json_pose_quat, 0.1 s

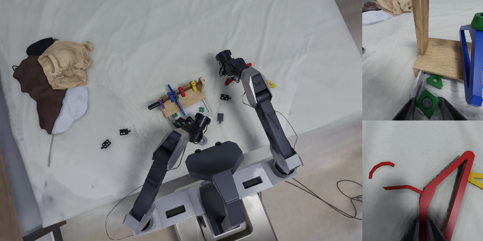R 502 -326 16, 14 -26 -95, -73 -68 7, 9. L 347 34 46, 57 28 -77, 42 -91 -2, 30. Camera 173 82 1302, 14 -5 -99, -34 -94 0
{"right": {"position": [0.502, -0.326, 0.016], "rotation": [0.092, 0.907, -0.392, 0.119], "gripper": 0.009}, "left": {"position": [0.347, 0.034, 0.046], "rotation": [0.082, -0.919, -0.199, -0.330], "gripper": 0.030}}

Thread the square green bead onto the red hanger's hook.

{"right": {"position": [0.498, -0.314, 0.070], "rotation": [0.067, 0.939, -0.319, 0.108], "gripper": 0.000}, "left": {"position": [0.343, 0.021, 0.079], "rotation": [0.056, -0.941, -0.163, -0.292], "gripper": 0.000}}
